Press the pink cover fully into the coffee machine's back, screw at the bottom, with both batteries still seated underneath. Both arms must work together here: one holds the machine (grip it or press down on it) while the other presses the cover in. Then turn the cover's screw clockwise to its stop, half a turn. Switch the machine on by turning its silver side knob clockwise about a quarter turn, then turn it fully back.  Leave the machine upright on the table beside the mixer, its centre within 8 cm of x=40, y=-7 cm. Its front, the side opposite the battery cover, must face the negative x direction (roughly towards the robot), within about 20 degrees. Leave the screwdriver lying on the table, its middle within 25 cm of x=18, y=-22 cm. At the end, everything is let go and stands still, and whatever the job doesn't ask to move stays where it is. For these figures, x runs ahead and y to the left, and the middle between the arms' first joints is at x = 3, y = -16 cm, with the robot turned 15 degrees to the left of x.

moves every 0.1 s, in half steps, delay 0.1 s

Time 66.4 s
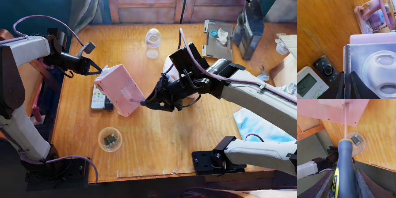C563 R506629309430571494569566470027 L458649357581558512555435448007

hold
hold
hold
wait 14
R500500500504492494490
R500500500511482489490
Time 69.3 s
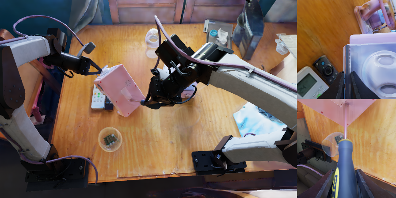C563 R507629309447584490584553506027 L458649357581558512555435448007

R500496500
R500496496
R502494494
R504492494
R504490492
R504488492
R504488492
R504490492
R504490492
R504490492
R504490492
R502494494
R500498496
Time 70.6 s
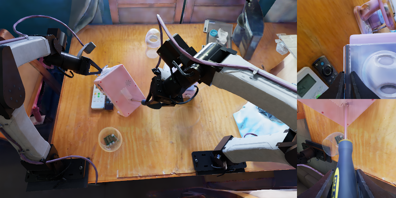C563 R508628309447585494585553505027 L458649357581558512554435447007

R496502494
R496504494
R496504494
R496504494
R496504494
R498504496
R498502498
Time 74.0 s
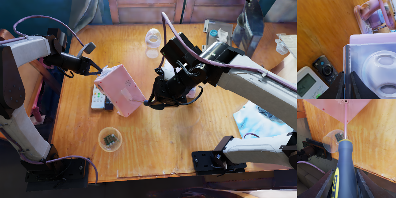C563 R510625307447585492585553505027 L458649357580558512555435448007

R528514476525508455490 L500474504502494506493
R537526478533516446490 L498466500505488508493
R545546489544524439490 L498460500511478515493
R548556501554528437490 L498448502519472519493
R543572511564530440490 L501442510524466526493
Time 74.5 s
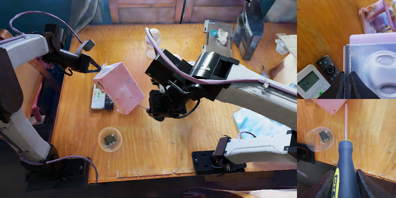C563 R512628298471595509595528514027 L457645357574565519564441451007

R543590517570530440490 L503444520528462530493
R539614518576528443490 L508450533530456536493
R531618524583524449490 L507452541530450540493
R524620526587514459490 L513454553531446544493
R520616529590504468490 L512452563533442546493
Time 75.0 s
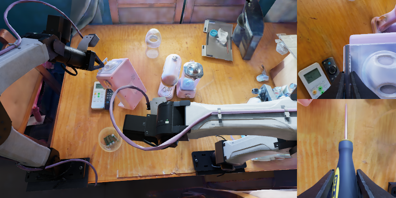C563 R516650294506589546598487512027 L462637357552577537584462461007

R522604531586496477490 L511452577533440548493
R520592531581488483490 L506456591533438552493
R516572531567486492490 L502464600531436552493
R514560529556486496490 L502470602527438552493
R510544527542490501490 L498478594523442548493
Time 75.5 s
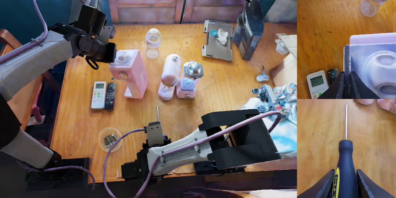C563 R521672295514565575594467510027 L473632367519582553598491480007

R508536525532492500490 L495484586521446545493
R509522521524494500490 L484494567518456539493
R513514519520494497490 L477504555516462535493
R515510515516496495490 L468512536514472527493
R519508513514496493490 L464518528513478523493
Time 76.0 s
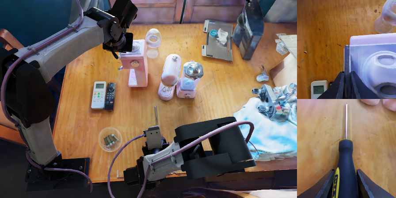C563 R519677297511559580595470509027 L479630376496582558600506497007

R521506513513496491490 L462520526513482519493
R521506511511496491490 L462522526513486519493
R523506511511496491490 L464522526511486521493
R523506511511496491490 L464522526511488521493
R525506510511496489490 L464520526511488521493
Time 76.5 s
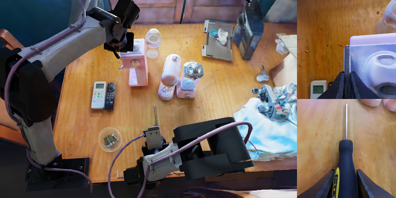C563 R519677297510557581595471509027 L478630376495581558600506499007

R523506509509498489490 L464520526511488521493
R522506507505500490490 L464522524511488521493
R520506505501502492490 L466520524511488519493
R516506499498504494490 L469520518507490518493
R512506497496504496490 L471520514505490516493
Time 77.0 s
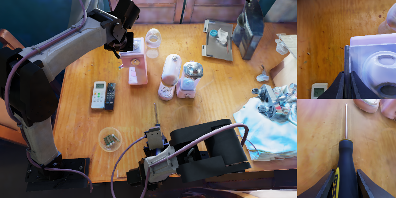C563 R520677299509552585594468510027 L477630378493579561600508501007

R510506497496504496490 L473518510503492514493
R508506497496504498490 L476518506501494514493
R508506497496504496490 L478518503497494512493
R508506497494504496490 L480518501495496510493
R508506497494504496490 L482518499495496510493
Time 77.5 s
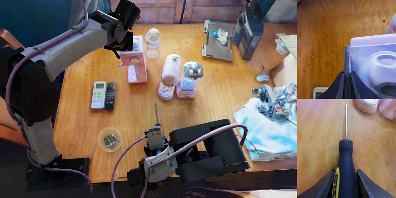C563 R520677299509551585594468510027 L476630379490577563599510504007

R506506496494502498490 L482518497495498510493
R506506496494502498490 L482518497495498510493
R506504496494502498490 L482518497495498510493
R506504496494502498490 L484518497493498510493
R506504496496502498490 L484518495494498508493
R506504496496502498490 L484518495494498508493
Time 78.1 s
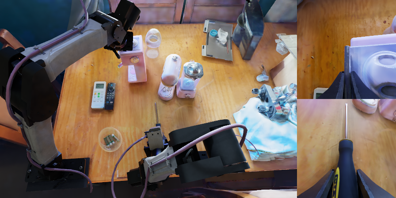C563 R520677299509551585594467510027 L476630380489576564599511504007

R506504496496502498490 L490516493497498510493
R506504496496502498490 L499514490499498512493
R506504496496502498490 L509512485503498514493
R506504496 L517510481505500514493
R506504496496502498490 L513510483505500512493
R506504496 L513510485503498510493
R506504496496502498490 L513508487504498506493
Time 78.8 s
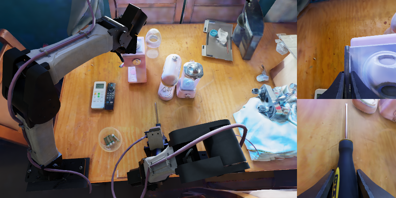C563 R521677299509551585594467510027 L479631378484572568598518505007

R506504496 L513508485504498506493
R506504496 L511506487
R506504496496502498490 L511508487502500504493
R506504496 L511508487502500504493
R506504496 L511508487502500504493
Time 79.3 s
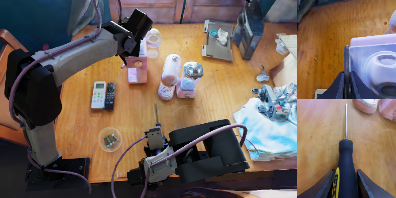C563 R521677299509551585594467510027 L481631377480568570597522506007

R506504496 L511506487500500504493
R506504496 L511506487500500504493
R506504496496502498490 L511506489
R506504496496502498490 L509506489
R506504496 L505506490
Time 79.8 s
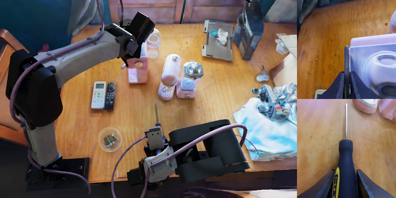C563 R521677299509551585594467510027 L481631376479567571597523507007

R506504496 L507506490
R506504496 L507506490
R506504496 L507506490
R506504496 L505506490
R506504496 L504506492
R506504496 L504506492
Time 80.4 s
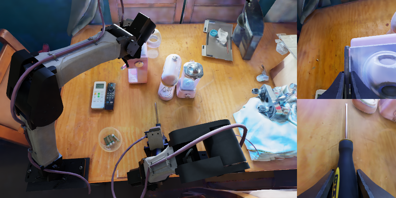C563 R521677299509551585594467510027 L481631376478566572597524508007

R506504496 L504506492
R506504496 L504506492
R506504496 L504506494
R506504496496502498519 L504506494496502500514
R506504496496502498519 L504506494496502500514
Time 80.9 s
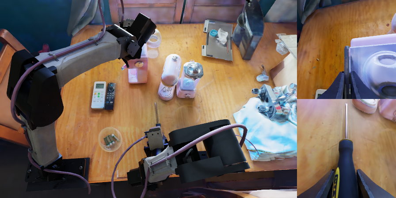C563 R521677299509552585594467510027 L481631376477566572597524509008

R506504496496502498517 L504504494496504500511
R492510494494502506500 L508506497496504496500
R492510494494502506500 L508506497494504496500
R492510494494502506500 L508506497494504496500
R488496493494502506500 L507486476496504496500
R484480493494502506500 L509466458496504496500
R484460493494502506500 L510454440502504492500
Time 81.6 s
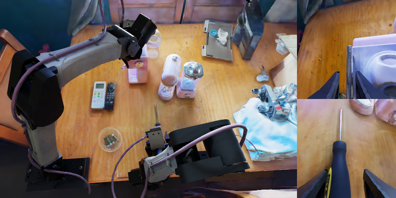C563 R522676299511551586593464509044 L481631375476565572596525510019

R484442493494502506500 L509440428511502489500
R488420499500500506500 L510444431527498478512
R492402505506496504500 L516446441542492467512
R493416510508494502500 L529472454555488449517
R491438511510494503500 L542492463562484434511
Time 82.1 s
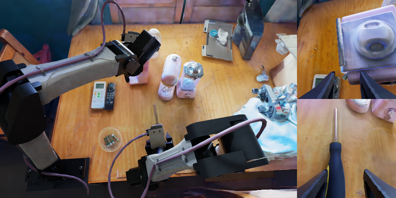C563 R523668297514557581594466508044 L486634358485564575598517505035

R487458511510494503500 L545502481569478420512
R483466511510494503500 L550480499576474405507
R481466511512494505500 L551446521579470393505
R479466511512494507500 L550426533577468387500
R481470511512494507500 L539410543573468384500
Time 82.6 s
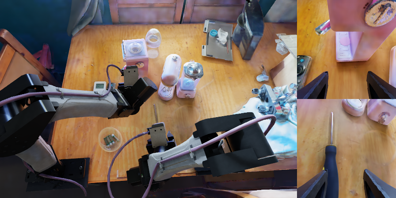C563 R523666297515557581593464508044 L493653347502549587597480509048

R485474509510494507500 L525410542567470388500
R490482507508496504500 L512404537554474411500
R494490506506496502500 L506394534544476435500
R496496504 L502394530535480452500
L494410526528482466500
